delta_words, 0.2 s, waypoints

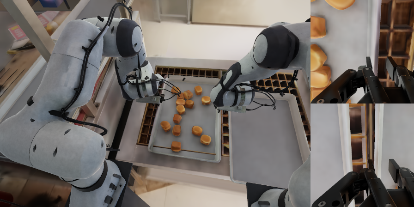R 298 964 586, -5 100 0, -98 -5 19, 30. L -94 962 661, 10 99 -3, -98 11 19, 30. Camera 719, -8 82 57, 99 10 0

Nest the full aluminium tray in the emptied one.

R left 2 down 29 away 2 tipaway 0 open 1 L right 3 down 30 away 1 tipaway 0 open 1
